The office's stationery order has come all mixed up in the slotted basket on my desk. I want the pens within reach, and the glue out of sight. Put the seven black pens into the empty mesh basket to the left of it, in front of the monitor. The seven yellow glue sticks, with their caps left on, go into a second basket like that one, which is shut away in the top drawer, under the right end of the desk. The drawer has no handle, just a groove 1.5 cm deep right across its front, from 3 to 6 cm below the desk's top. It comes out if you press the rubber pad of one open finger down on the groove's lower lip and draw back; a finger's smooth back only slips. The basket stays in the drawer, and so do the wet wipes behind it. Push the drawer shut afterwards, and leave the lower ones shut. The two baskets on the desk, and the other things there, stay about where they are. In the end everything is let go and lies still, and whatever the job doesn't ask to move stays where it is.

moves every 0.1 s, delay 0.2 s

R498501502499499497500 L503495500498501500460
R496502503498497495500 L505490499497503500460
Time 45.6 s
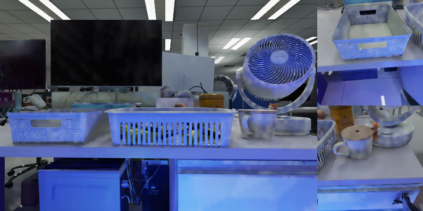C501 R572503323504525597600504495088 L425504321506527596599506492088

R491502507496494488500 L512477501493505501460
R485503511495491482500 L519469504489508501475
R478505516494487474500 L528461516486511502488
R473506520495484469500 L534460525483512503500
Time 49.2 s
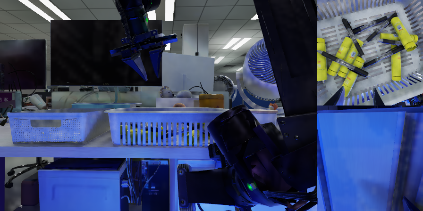C501 R530551345498552585500415552088 L494489366524588542595488471030

R498512500 L493519502489453493500
R498511500 L493519501491454493500
R499510498497498499500 L493516500493460495500
R499509496496498499500 L494513500495466496500
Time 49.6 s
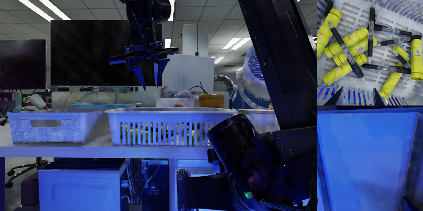C501 R530553346498550587501413550088 L492495367507592538591478536030

R500509495496498498500 L494510500497476498500
R500509495496498498500 L495508500498484500500
R500509495495498499500 L496505500499492501500
R500509495495498499500 L497504499499497501500
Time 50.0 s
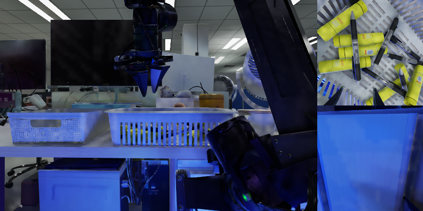C501 R530553347498550587501413550088 L492498367500594535574476563030

R500509495495498499500 L497504499
R500509495496498499500 L497504500
R500509495496498499500 L498503500
R500508495496498499500 L498502500
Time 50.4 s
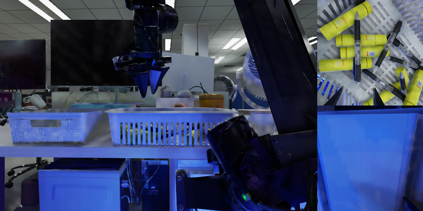C501 R530553347498550587501413550088 L491499367498594535571477566030

R500508495496498499500 L498502500
R499508495496498499500 L498502501
R499508496496498499500
R499508495496498499500
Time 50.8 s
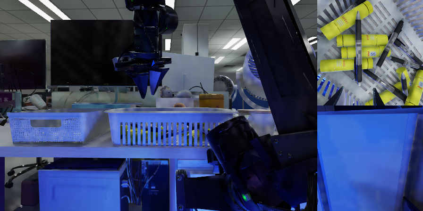C501 R530553347498550587501413550088 L491499367498594534571477567030

R500508495496498499500
R500508495496498499500
R499508495496498499500
R499509494496498499500 L503507499497501500493
R499510492496498499500 L506513498494501499493
R499510488495498499500 L510528495488502497500
R499509484494498499500 L512538493483503495500
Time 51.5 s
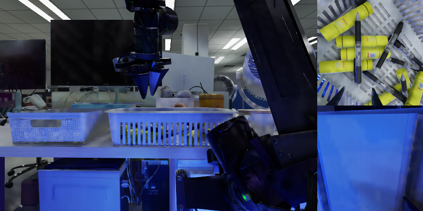C501 R530553347498549587501413549088 L491500368498594533571478567026

R499509477493498498500 L509539495486503496500
R499509472492497498500 L506535497491502498500
R499509467490497499500 L504523500496501499500
R498509464488497499500 L505518501
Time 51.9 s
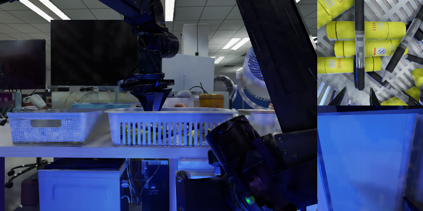C501 R529553342498551586501414551088 L494515367501599517572487569024

R498508462487498499500 L503511500
R498508461486498499500 L503507500
R499509462486497499500 L502503499
R499509463486497499500 L502502498
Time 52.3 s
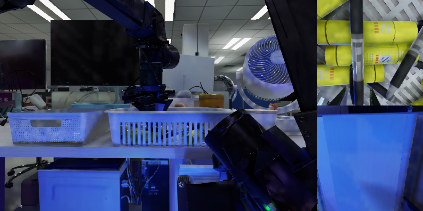C501 R529553331499560580501420560088 L495520367501599516572488569024

R499509466487497499500 L501502498
R499509468488497499500 L501502498
R499508477490497500500 L501502498499501499476
R499508483492497500500 L501501499499501499476
